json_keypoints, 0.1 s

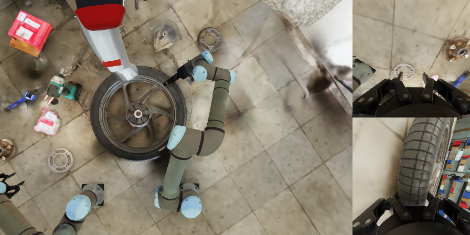R 711 -165 49, -36 75 -56, -45 38 81, 82. L 149 651 178, 29 -28 -91, 69 72 0, 64. Camera 449 -196 1374, 3 -2 -100, 0 -100 2
{"right": {"points": [754.6, -255.5, 115.5, 734.2, -185.1, 7.7, 688.7, -145.9, 90.0]}, "left": {"points": [113.8, 684.9, 288.1, 178.0, 681.5, 178.5, 119.9, 621.2, 178.3]}}

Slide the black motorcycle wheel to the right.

{"right": {"points": [753.2, -255.8, 121.3, 730.2, -180.1, 22.4, 694.1, -149.1, 87.3]}, "left": {"points": [113.7, 684.8, 288.1, 177.9, 681.6, 178.4, 119.8, 621.1, 178.2]}}
